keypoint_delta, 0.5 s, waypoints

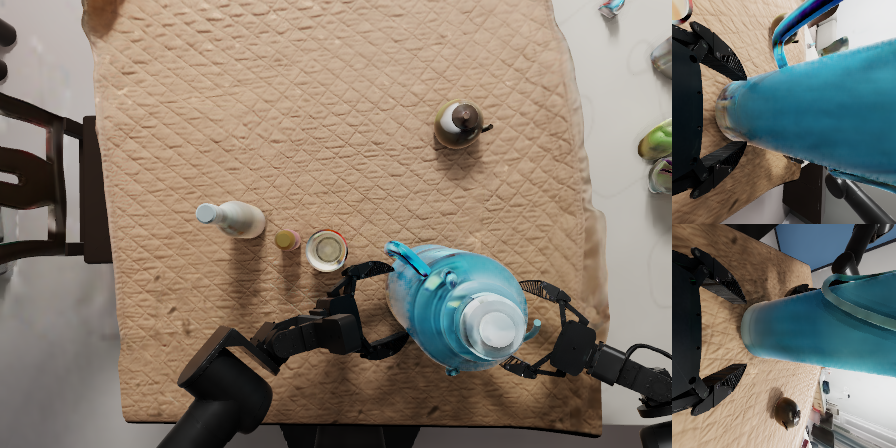R 251 802 -123, -80 47 37, 41 0 91, 105. L 93 795 -103, 86 48 19, 22 0 -97, 105. Camera 855, -3 100 4, 100 3 0

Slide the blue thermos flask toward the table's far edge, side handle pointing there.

R500500500 L507495511499500496504499497
